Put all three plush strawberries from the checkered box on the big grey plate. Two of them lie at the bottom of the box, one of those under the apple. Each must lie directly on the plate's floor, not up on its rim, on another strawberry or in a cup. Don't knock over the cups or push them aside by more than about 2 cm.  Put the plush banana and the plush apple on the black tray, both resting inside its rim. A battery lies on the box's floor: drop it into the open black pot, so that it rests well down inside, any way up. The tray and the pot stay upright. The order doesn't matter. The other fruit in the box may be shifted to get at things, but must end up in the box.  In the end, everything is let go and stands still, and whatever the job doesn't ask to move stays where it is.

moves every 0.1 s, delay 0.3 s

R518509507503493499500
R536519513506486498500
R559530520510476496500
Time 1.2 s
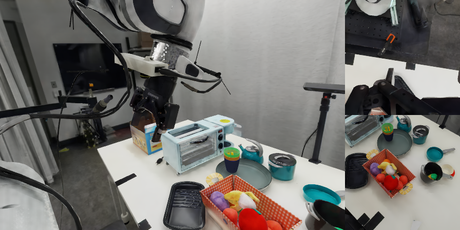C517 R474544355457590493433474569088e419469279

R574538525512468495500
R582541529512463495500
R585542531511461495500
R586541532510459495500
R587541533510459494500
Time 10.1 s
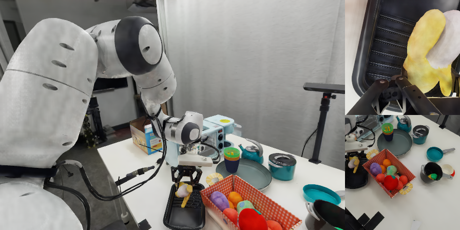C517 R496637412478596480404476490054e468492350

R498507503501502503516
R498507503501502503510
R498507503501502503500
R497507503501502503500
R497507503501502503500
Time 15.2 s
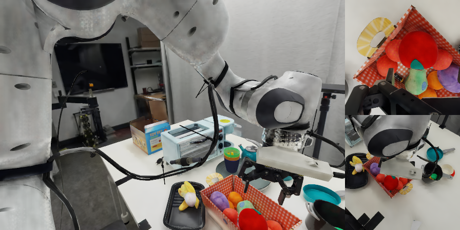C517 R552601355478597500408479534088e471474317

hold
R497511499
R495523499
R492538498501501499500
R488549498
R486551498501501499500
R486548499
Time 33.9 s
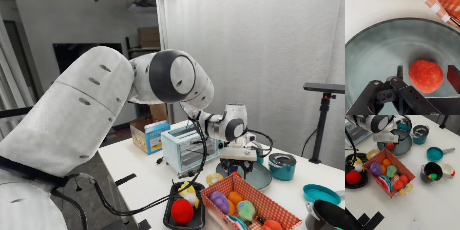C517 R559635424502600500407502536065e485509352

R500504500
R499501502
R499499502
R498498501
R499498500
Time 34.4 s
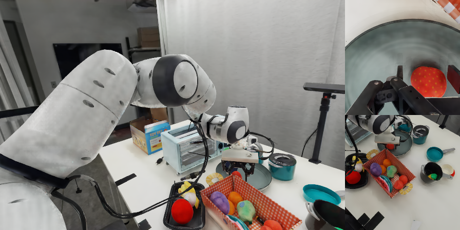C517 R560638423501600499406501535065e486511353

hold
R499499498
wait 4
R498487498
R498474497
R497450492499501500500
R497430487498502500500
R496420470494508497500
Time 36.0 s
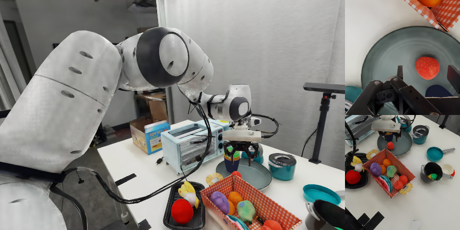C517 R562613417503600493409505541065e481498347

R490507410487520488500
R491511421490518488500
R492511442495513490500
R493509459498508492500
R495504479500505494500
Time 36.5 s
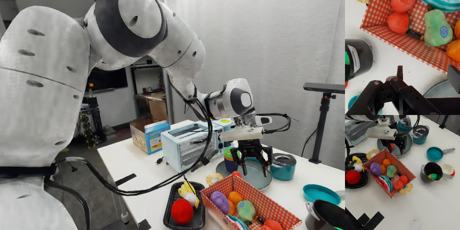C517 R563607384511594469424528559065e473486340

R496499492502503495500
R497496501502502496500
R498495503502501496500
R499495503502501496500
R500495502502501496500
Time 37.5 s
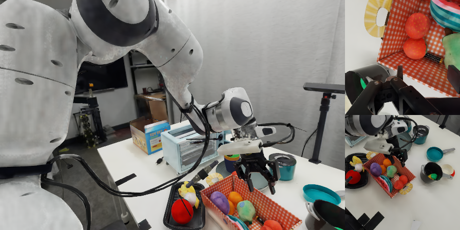C517 R562610370515592464432537564065e470483337

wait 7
R503512497
R505524493
R508538487499500500500
R510549482
R512552481498500500500
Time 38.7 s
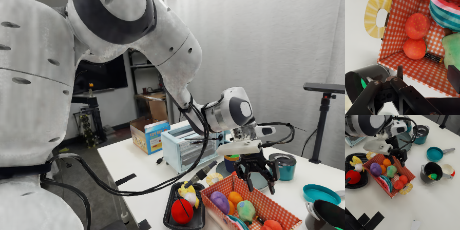C517 R561610370516592465433536565065e470482337

R512551481
R511544485
R510537488
R509528491
R508523493
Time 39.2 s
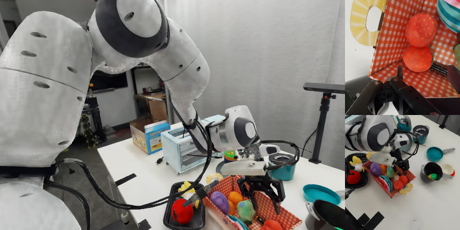C517 R563624365517592464433537564065e474488341

R508518495
R507516497
R507512498500501500460
R506509499500501501460
R506506499500501501460
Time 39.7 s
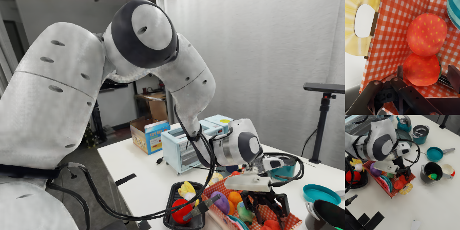C517 R565634360517591463432538563065e478493345

R507504499500501501460
R506504500500501501460
R505503500500500501460
R505496501500500501460
R504489501
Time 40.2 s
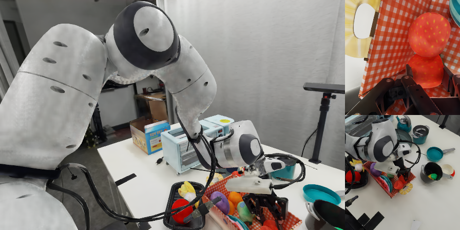C517 R565635359517591463433538563043e478494345

R504477501
R503466500
R502449502
R500436504
R499430507
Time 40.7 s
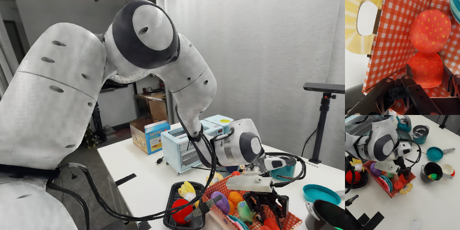C517 R566634360518591463433538563043e478493344

R497430509
R496451505
R496472501
R496490497498499502490
R497499495498499502490
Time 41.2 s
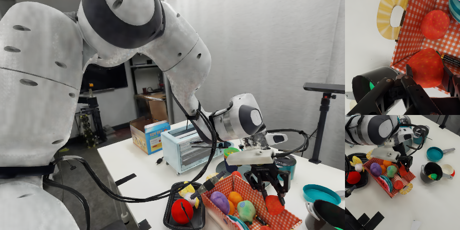C517 R568612364518592464434538564043e473484337

R498501497
R499501498
hold
hold
hold
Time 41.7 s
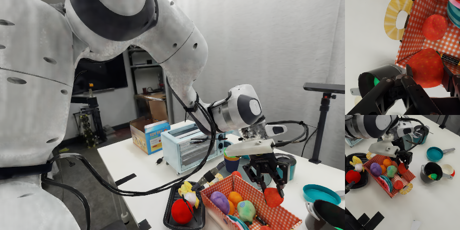C517 R567607364517591464433538564043e471481334

hold
R505500518504505500490
R509500536509510499490
R514501560517519498490
R518502576524527498490
R521504584528533499490
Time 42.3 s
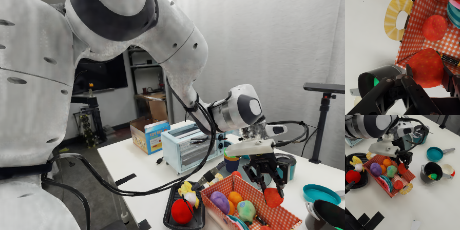C517 R567607364517592464433537565043e471482335

R525505585529535500490
R528508585529537502490
R529510585529537504490
R529516585529538507490
R529522585529538510490
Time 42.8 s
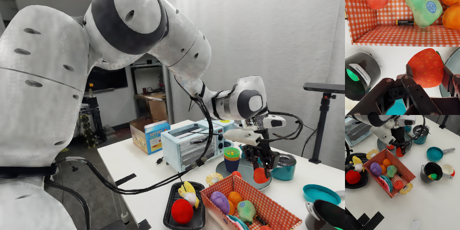C517 R570606391509599488460514591043e475487339

R529536581528537512490
R530547578527536514490
R528560564521528511490
R526569552515520508490
R522563537509513504490
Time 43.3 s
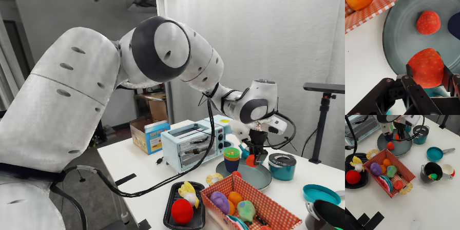C517 R575610417501598518499482598043e484498344

R518553527506509502490
R516536520505507501490
R515524516505506501490
R514510512505506501490
R511504508505506501490
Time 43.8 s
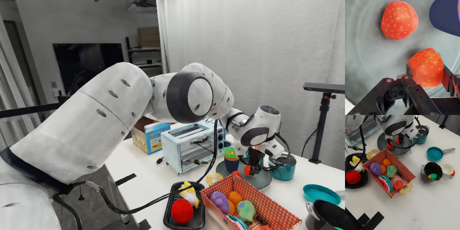C517 R579635433496595532521470593043e494520351

R508503505505505502522
R506502504504505502522
R506502504504505502522
R506502504504505502515
R506502504504505502506
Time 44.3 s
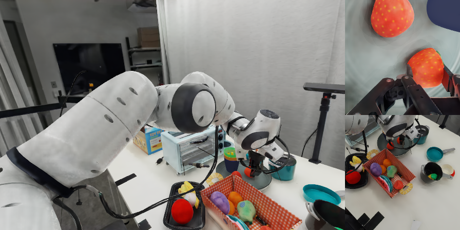C517 R581637436497594533522469592046e495526352

R506502504504505502500
R506502504504505502500
R506502502503504501500
R505501502502503500500
R502500502
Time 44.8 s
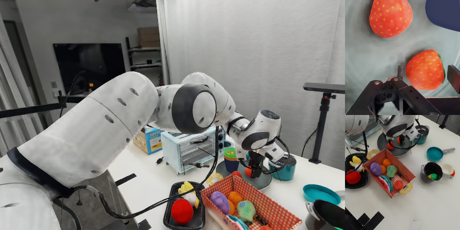C517 R581638436497594533523468592065e495526352

R500500502
hold
hold
hold
hold
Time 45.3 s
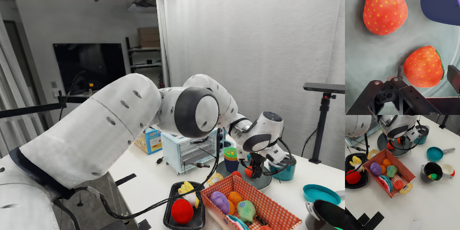C517 R583638437498593536527466590065e496527351

R499488497
R498475495
R495453486499501501500
R491435476498502501500
R481430453493508504500
R470432432488514507500
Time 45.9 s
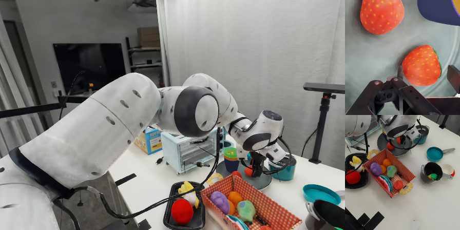C517 R583636438499593537527465590065e496525350

R459448413484520508500
R452463402481523509500
R447480396481524508500
R445491394481525507500
R445496395482526505500
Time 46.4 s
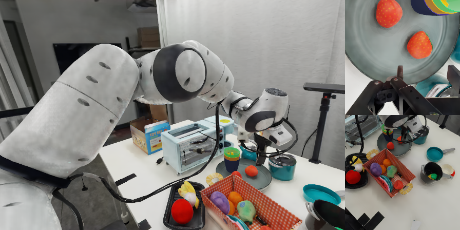C517 R583614424502595531542471586065e489506346

R447497397483526503500
R449497400484526501500
R450496402485526500500
R453497411488523499500
R456499420490520499500
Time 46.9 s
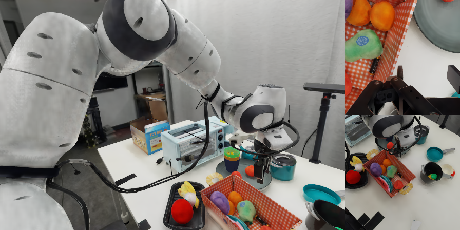C517 R572613392502600510568491573065e478489340

R462499438493514499500
R469499453496509500500
R477497473499505500500
R483495485
R487494492
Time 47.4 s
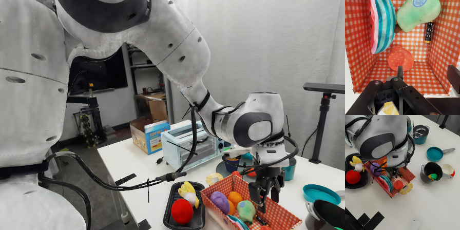C517 R561615359504599490587501550065e469479333

R490493495
R491493495
R492493495
R492494495
R494495497
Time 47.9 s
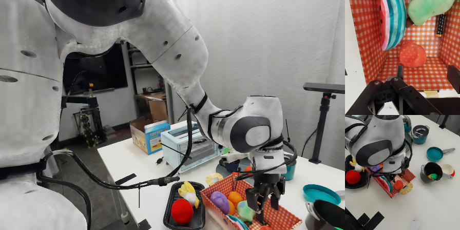C517 R558615355504599490589501546065e467477330

R496497498
hold
hold
R502501500
R502502500
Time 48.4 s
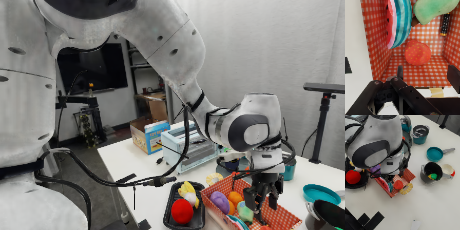C517 R555613354504599490588501547065e466476328

R503501500
R502501500
R502502500
R502502500
R502501500
R502501500
R503513499499500500506
R503524498499500500506
R503537497500500500505
R503547498
R502549498
R503548497
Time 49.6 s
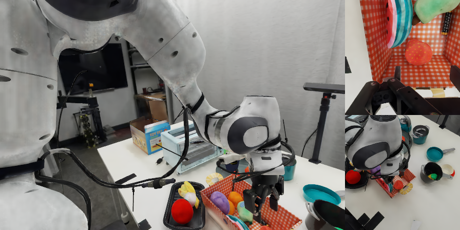C517 R556616353504599489588501547071e467477329

R503540498
R504533500
R505525502502499502500
R505521503503499502500
R504517504503499502500
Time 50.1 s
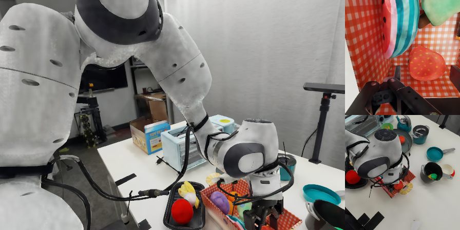C517 R555632351505599488589501546071e473484337

R503515504503499502500
R502510504503499501460
R502506504503499501460
R501503504503499502460
R500502504503500502460
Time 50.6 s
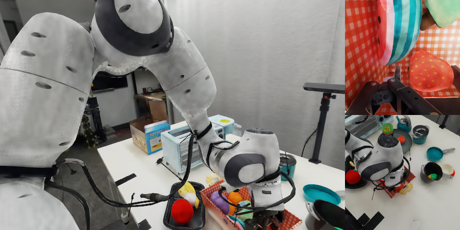C517 R556638350504599488589502546069e476488340

R500501504503500502460
R499501504503500502460
R499493504503500502460
R499485504503500502460
R498472505503500502490
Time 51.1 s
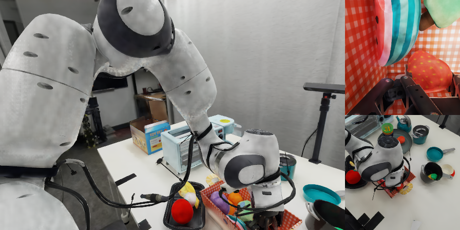C517 R557639350505599488588501547045e476489340

R496460505503500502490
R494443508502500503490
R491430511502500504490
R489425513502500504490
R489424514502500504490
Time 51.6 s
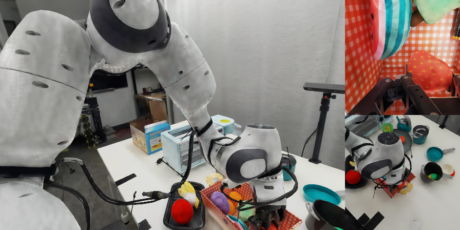C517 R559633351507599489588500547045e474486338

R489446510502501504490
R489468505502501503490
R490487500501501503490
R491497497500500503490
R491500497500500503490
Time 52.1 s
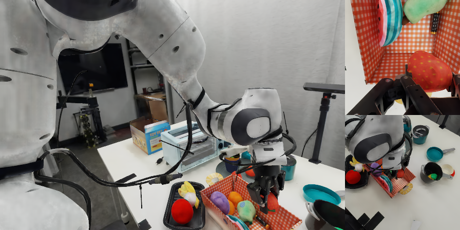C517 R559609356506599490588500547045e465476328

R491499498
R493498499
R495497500
R497496501
R498497501
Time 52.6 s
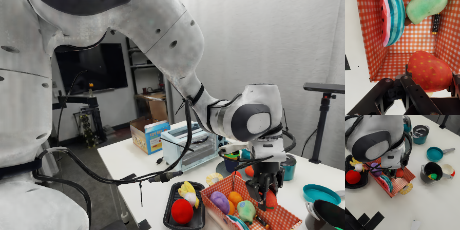C517 R558608356504599490588501547045e465474326

R499498501
R499499500
hold
hold
hold
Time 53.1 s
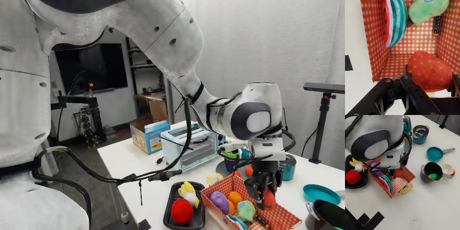C517 R557607356503599490588501547045e464474325

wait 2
R507500517
R513500535502500499490
R522501562505500497490
R529504582507500497490
R535509593508501496490
R539513596508501496490
R541523595508501496490
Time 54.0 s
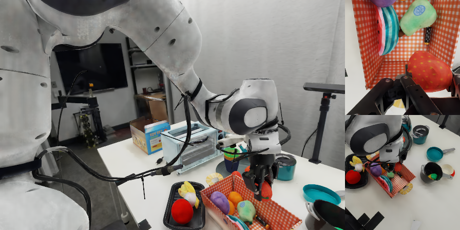C517 R558605366505600495588498548045e464475328

R542531593508502496490
R540549587508502496490
R539565582508502496490
R534580565506503497490
R529589551505503498490
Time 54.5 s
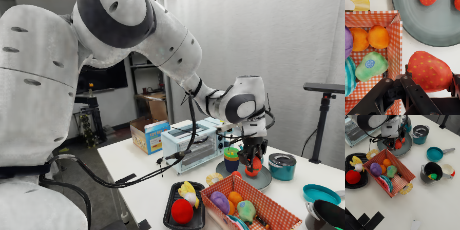C517 R566604397511599506586488549044e469484340

R523582534503503499490
R519571524503503500490
R515553517503503500490
R512540514504504500490
R509526512504504500490
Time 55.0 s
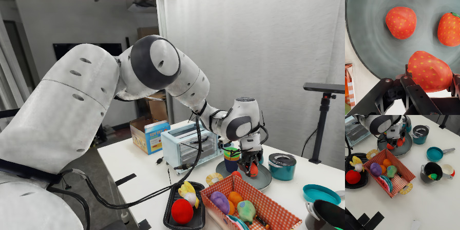C517 R574628419514598511585483549044e479505355

R506518510504503501490
R504514508503503501524
R503512506503503501524
R502514505503503501524
R501515503503503502517
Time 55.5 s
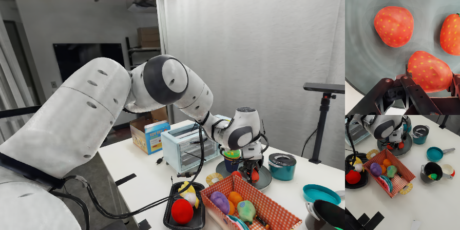C517 R577636421515598511585482549044e482514358

R501516503503503502509
R500516503503503502500
R500516504503503502500
R500516504503503502500
R501514503502502501500
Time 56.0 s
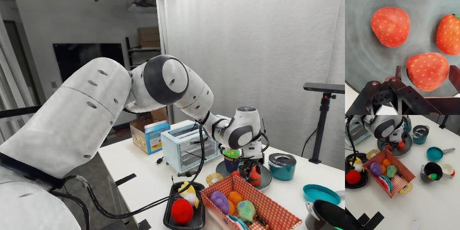C517 R578635422515598511585481549069e482514358

R503511502
R503506502
R501502502
R500499502
R500498501
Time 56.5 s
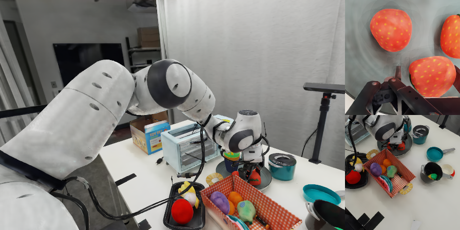C517 R577639422514598513587482546069e483516358

R499498500
R499499499
R499499498
R499499498
R499499498
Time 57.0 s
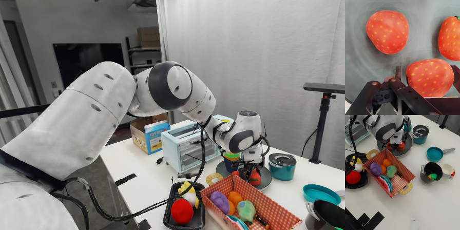C517 R578640423514598514587481546069e484517358

R499499498
R499499498
R499499498
R498487496
R497474495
R495451487499496500500
R491433479497492500500
R484429465494479500500
R478433454491467500500
R473450443490459500494
R471465437489455501494
R471481433490453501500
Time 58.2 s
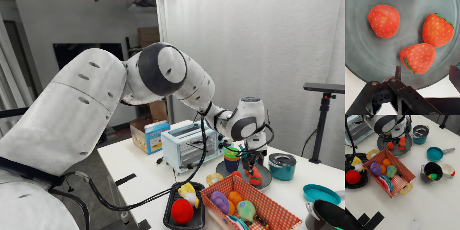C517 R580622420516598515580479556069e481506353

R470490434490452501500
R470496435491451501500
R472497436492451500500
R473498438494451500500
R475498439495451500500
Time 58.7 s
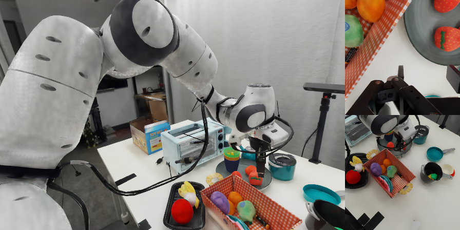C517 R574612399510599510538487592063e478490341

R477499440496453500500
R478500441496455499500
R482500450497465499500
R484500459498475498500
R488498476499485498500
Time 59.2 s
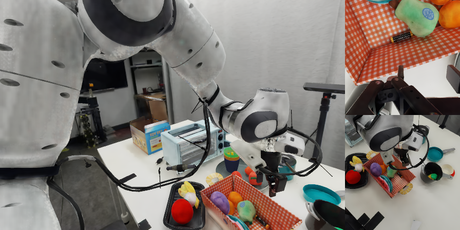C517 R567614376503600507479494598063e477482329

R492496488499491498500
R495495495499494498500
R498495497499496498500
R499495497499497498500
R500496496
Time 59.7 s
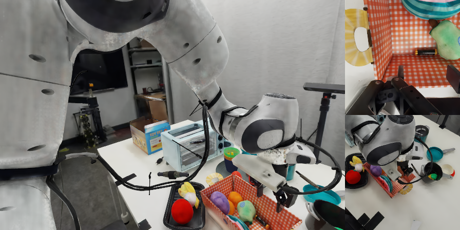C517 R563615365501600506455496589063e476479324

R499496496
R499497497
R500498498
hold
hold
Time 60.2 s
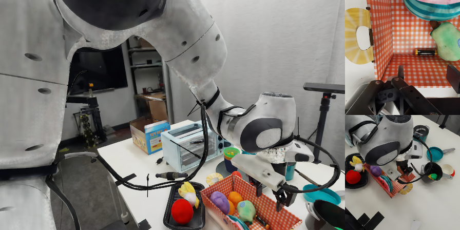C517 R563614364502600505453497588063e475478323

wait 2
R501514501
R502526502
R503542502
R504553503
R505556504
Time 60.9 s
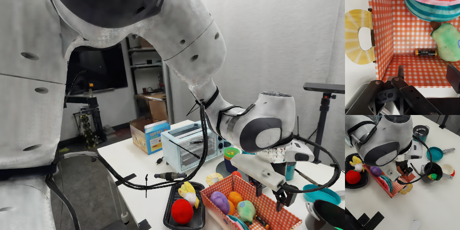C517 R563614364503600505452497588063e475478323

R506554504
R508545505
R510538506
R507527512
R504519517
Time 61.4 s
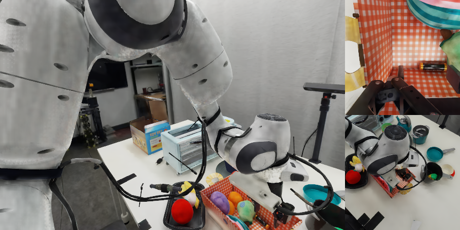C517 R561629363503600504452498588063e481484327

R501513521502501501507
R500509522502502501507
R501508518501502501505
R502508514
R503508511
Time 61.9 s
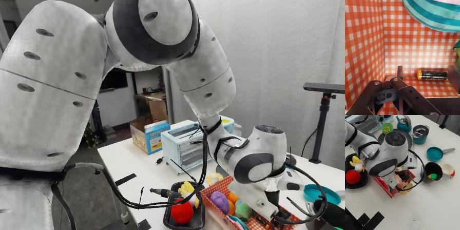C517 R561638366503600504451498587068e486489330

R503508509500503500500
R504508508500503500500
R504508507500503500500
R504508507500503501500
R504507505
